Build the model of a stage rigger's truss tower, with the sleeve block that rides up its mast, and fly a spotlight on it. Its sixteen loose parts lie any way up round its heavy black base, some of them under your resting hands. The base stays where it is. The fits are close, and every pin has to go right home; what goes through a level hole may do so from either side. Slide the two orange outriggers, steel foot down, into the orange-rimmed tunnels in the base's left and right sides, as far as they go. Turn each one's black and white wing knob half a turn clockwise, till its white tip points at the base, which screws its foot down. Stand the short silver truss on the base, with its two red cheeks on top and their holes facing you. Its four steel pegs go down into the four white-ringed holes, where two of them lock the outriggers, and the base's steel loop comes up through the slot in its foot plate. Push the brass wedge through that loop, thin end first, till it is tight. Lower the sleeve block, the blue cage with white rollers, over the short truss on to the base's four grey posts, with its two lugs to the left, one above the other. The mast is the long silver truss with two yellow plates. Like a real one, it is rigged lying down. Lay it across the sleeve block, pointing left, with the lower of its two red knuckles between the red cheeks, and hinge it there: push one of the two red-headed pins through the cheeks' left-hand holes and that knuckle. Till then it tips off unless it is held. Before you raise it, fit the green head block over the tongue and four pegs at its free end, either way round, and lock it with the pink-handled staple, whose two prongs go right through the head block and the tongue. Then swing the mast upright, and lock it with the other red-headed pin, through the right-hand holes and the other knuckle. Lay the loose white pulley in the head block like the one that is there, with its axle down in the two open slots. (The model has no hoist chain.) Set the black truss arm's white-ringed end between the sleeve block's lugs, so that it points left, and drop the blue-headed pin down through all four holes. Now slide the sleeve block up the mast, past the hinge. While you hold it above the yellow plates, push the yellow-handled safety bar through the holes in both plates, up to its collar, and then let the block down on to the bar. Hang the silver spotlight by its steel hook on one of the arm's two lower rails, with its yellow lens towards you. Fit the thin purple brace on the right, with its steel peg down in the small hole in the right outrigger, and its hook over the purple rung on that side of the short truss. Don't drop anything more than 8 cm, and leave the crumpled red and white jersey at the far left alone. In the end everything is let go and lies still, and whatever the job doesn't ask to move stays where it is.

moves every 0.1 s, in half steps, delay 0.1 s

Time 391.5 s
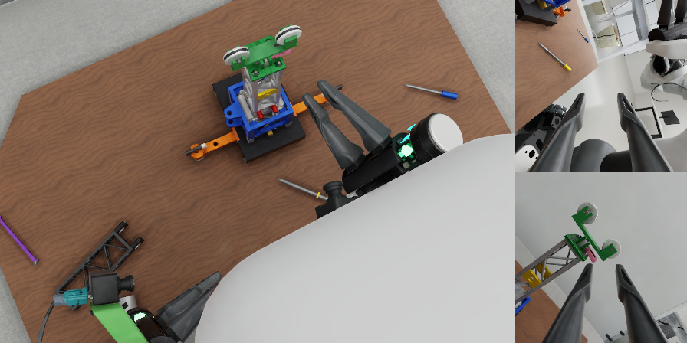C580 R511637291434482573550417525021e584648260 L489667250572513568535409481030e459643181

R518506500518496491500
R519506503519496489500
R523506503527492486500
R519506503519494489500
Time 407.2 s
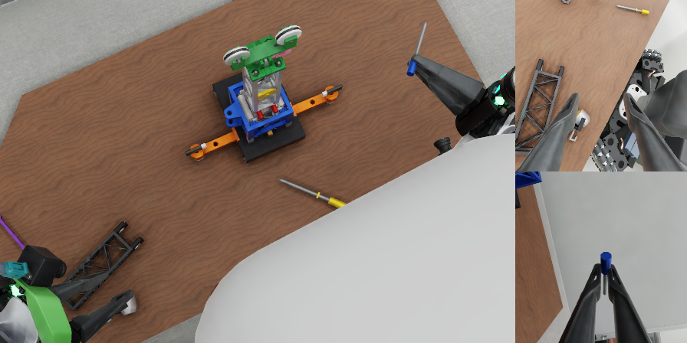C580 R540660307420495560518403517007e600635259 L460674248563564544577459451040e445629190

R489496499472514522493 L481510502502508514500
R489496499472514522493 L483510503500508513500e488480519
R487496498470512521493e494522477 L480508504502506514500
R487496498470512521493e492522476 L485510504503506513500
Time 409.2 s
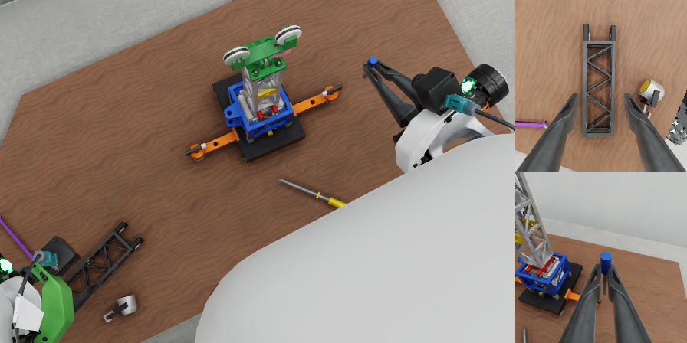C580 R528656306440525576577495563007e591648251 L447688251539584537573496432040e442627202

R489496504497502501493 L498504499
R490496502496502503493 L498504499
R490498502 L498504499499502502500e497490512
R490498502 Le496488513
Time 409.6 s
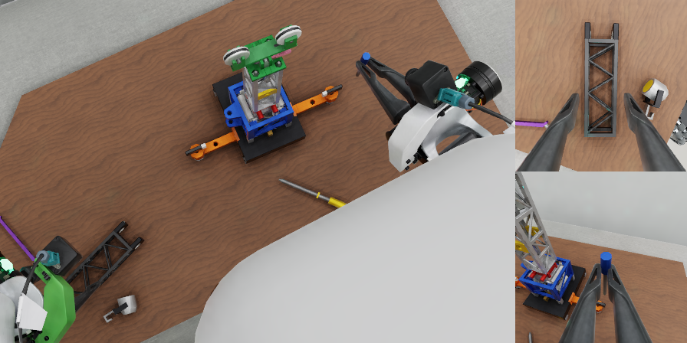C580 R526656307440526576578497563007e589649252 L447689251538585537573497432040e442627202

R492498503 L496498505
R495498502499500502493 L495500502501500503500
R495498502 L497502501
R495498502497500501493
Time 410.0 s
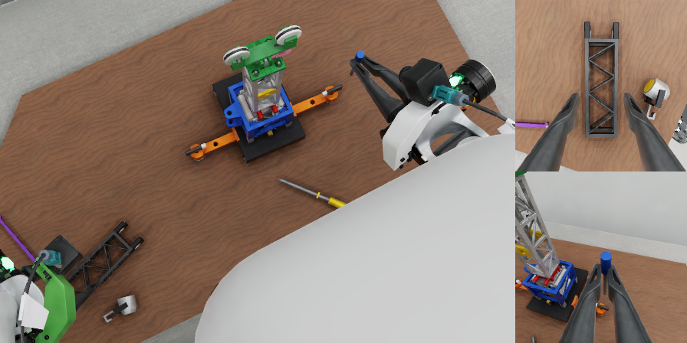C580 R525655307440526576578498563007e588649253 L447689251537585537573498431040e442626203

R493500501
R493500501e488508497 L497504501501500503500
R495498502499502502493 L497504501e497490512
R495498502 Le497488512
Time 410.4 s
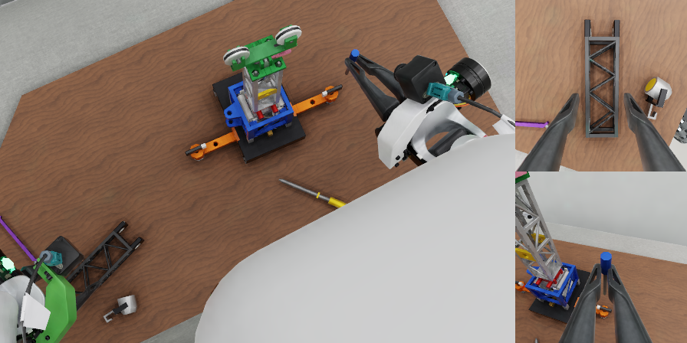C580 R523655307440526575578499563007e586650253 L447690251537585537573498431040e442626204

R495500502497500501493 L496498503
R495500502 L498502499499500502500
R495498502 L499504497
R495498502497502501493 L500504500501502503500
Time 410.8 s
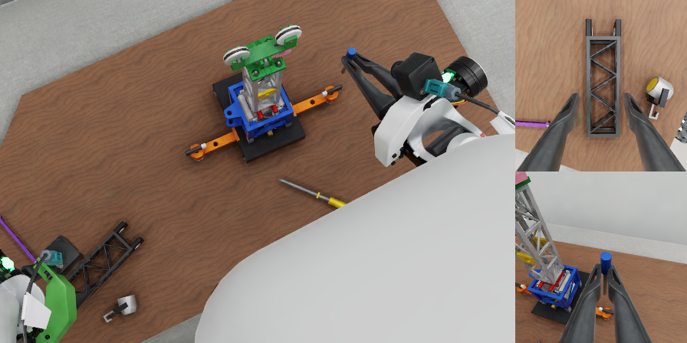C580 R522654307439526575578500563007e585651253 L447690251536586536573499431040e441625205

hold
hold
hold
hold
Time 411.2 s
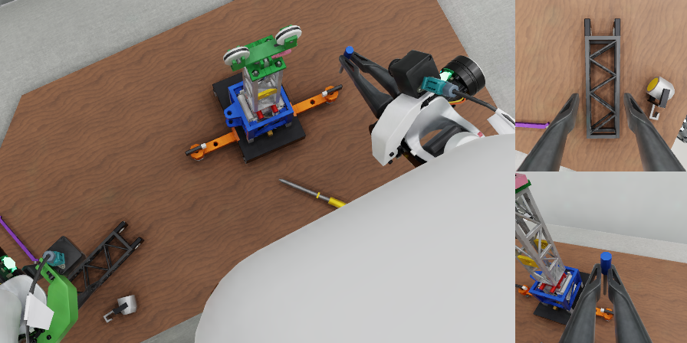C580 R522654308440527575578501562007e585651254 L447690251536586537572500431040e441625205

hold
hold
L505510504
L509520509501498503500
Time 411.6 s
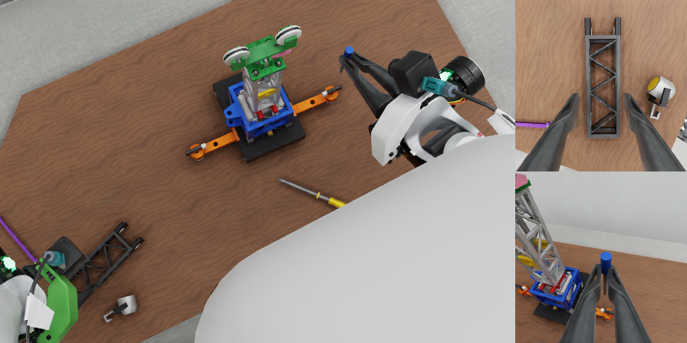C580 R522654308440527575578501562007e584651254 L447691252535586537572500431040e442625205

L510522507
L509520504
L508520506
L509518504
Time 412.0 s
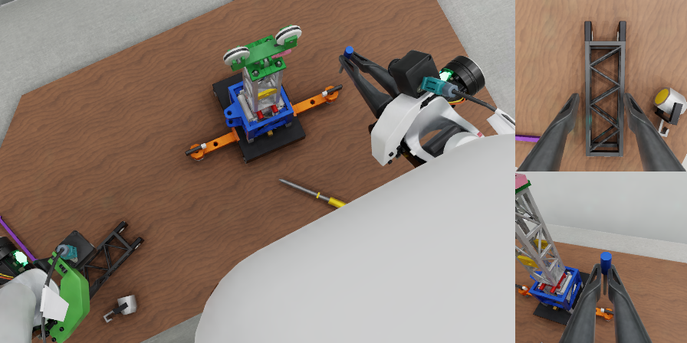C580 R522654308440527575579501562007e584651254 L448694254534586538573501431040e443627208

L505512503
L504510502
L503506499
L504502497
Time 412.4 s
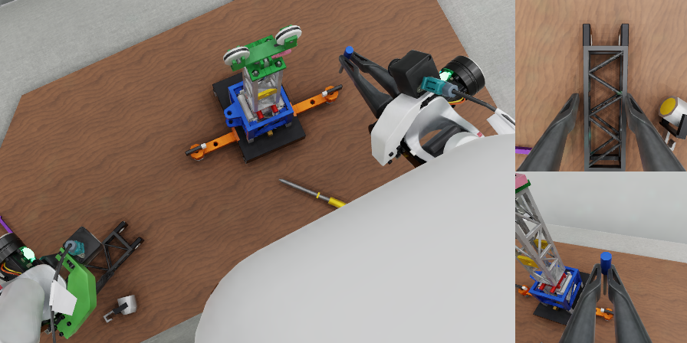C580 R522654308440527575579501562007e584651254 L449697255534586538573501431040e444629209

L501502498500500500460
L499502497500500500460
L499502497500500500466e499494506
L499502497500500500466e499494506
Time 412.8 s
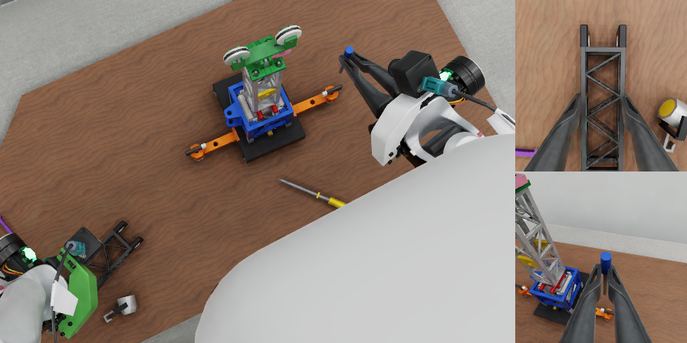C580 R522654308440527575579501562007e584651254 L449697255534586538573501432035e444629210

L499502497497502501466
L499494497
L499486497
L500474500
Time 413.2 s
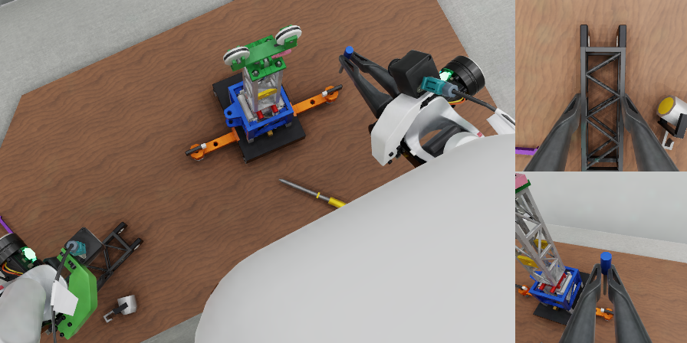C580 R522654308440527575579501562007e584651254 L449696254534587537572501431035e443628210

L501468503
L500468504
L501468503
L501474503
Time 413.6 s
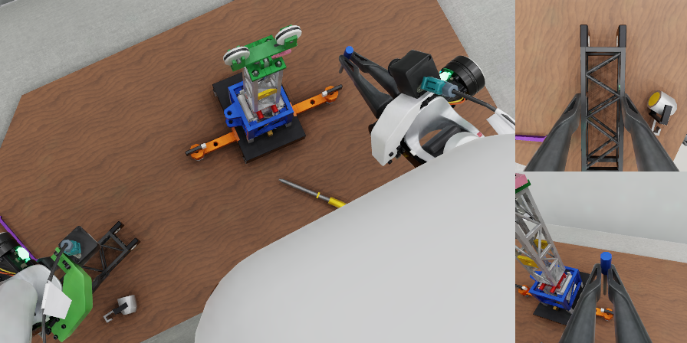C580 R522654308440527575579501562007e584651254 L449691254534587536572501431035e442625208

L499486502
L501494503
hold
hold
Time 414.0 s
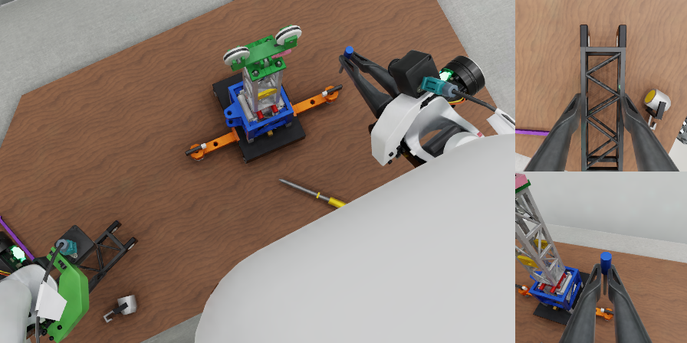C580 R522654308440527575579501562007e584651254 L449688254534587537572501431035e441623206

R495498493 L503496504508502502490
R488494488 L505492507514504507490
R485490486499500502493 L506490510522508515490
R485490486 L509490513527512518490
R484490483499502502493 L511490514528510516490
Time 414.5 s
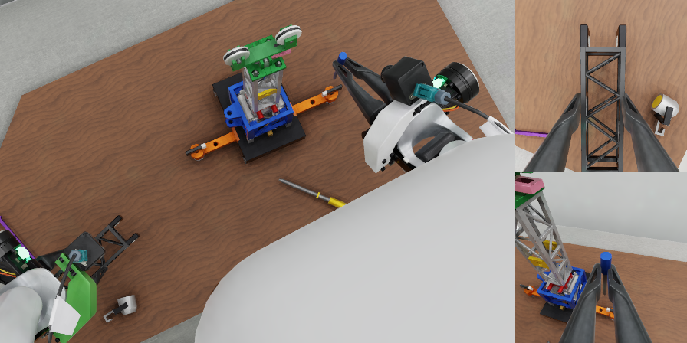C580 R520653305440527576579502561007e583652253 L450687256529584546568516428035e441622205

R481490480 L511490514526508515490
R485492481e478514482 L509494509519506512490
R486492482499502502493e477514478 L507496508518506509490
R486492480 L508496511520506510490
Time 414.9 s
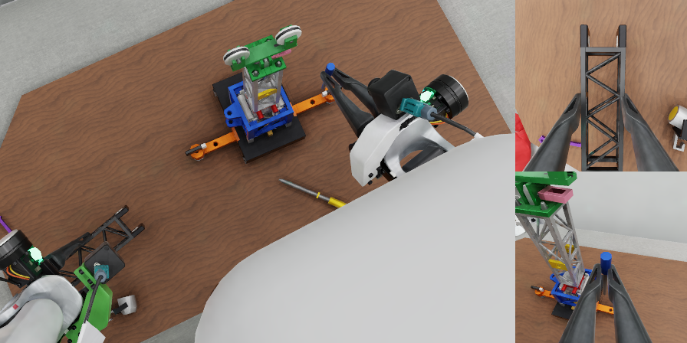C580 R516651302441527576580502560007e580653252 L452685259522578558561536429035e441622203

R482492478 L510496512520506510490
R488494488 L508498506512506503490
R488494488497500501493e477510480 L510498507513504504490
R484492483e470512474 L510496512520504510490
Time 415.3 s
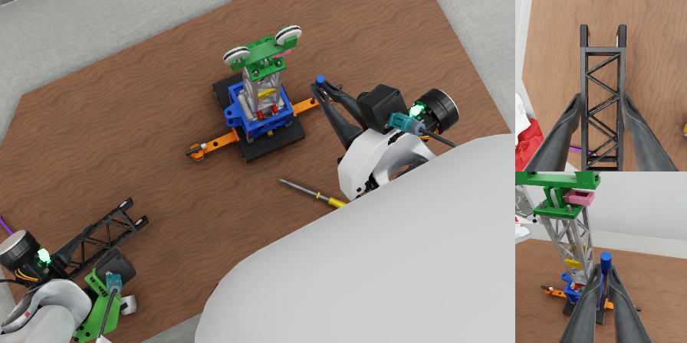C580 R513650298442528577580503560007e577655250 L453684261520572567555548432035e441623203

R481494480497502501493 L514498512521506508490
R489498486 L509500504512504503490
R488498488 L508500506513504506490
R481498484 L509498513520504510490
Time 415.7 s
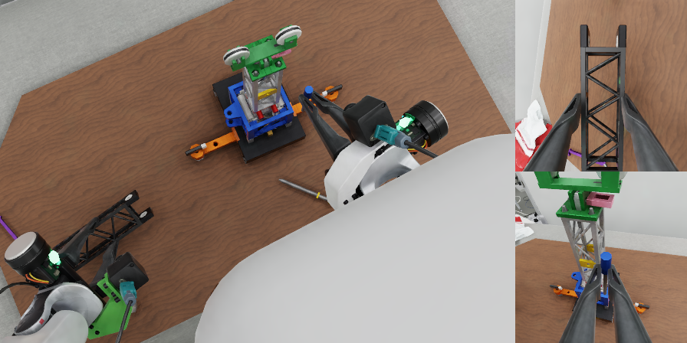C580 R510649295443529577581504559007e572657246 L454683263517564575550560437035e441625203

R478500480e470508474 L513500515522506509490
R478500480e471506472 L513500515522504509490
R478502480 L515500514522504511490
R478502480 L514500516522504511490
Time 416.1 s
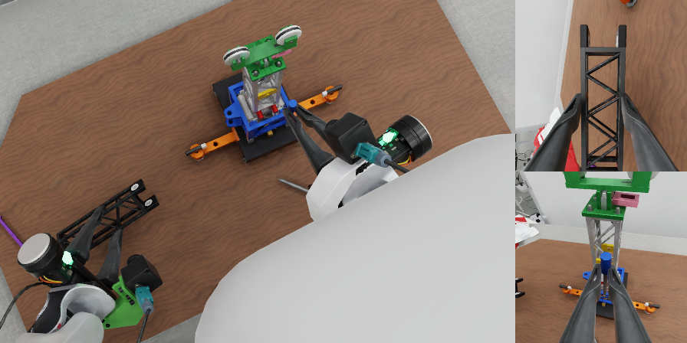C580 R506649291443528577581504559007e567658243 L456682267515552584543573447035e443628205

R478506489 L515502519522504509490
R477512497 L517502520523504511490
R478510500 L516500517522504511490
R479512503 L516500517520502510490e517528502
